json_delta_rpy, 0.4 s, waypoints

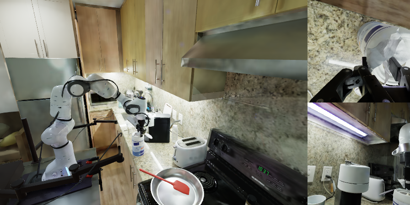R 564 17 221, -3 13 -99, -22 97 13, 40. Camera 203 -1040 863, 40 86 -30, 91 -42 0

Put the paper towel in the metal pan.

{"arm": {"position": {"x": -6.8, "y": -0.8, "z": 2.8}, "rotation": {"roll": -0.1, "pitch": 0.0, "yaw": 0.0}, "grip": 0.00}}
